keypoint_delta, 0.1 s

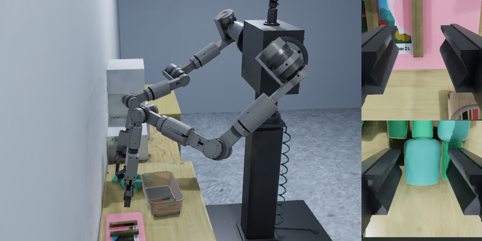R -283 947 1854, -19 97 -17, -98 -19 0, 37. L -206 852 1438, -15 99 -2, -16 0 99, 34. Camera 972, 0 34 94, 100 0 0

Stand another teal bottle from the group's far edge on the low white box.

R503501498502500500501501502 L500500500499500504501500495
